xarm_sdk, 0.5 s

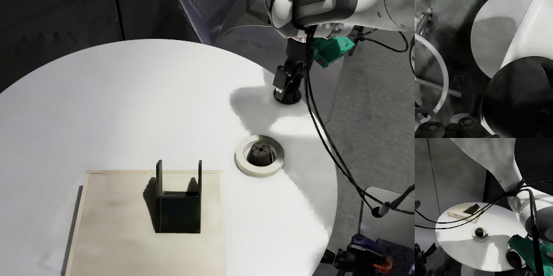R 445 -452 10, 9 19 -98, 41 89 21, 69. Camera 385 450 884, 19 -61 -77, -95 -30 0
arm.set_servo_cartesian([444.6, -452.4, 9.5, 167.8, -0.3, 155.0])
arm.set_gripper_position(696)

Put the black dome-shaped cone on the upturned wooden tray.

arm.set_servo_cartesian([441.3, -454.1, 51.7, 168.2, -0.1, 155.4])
arm.set_gripper_position(286)
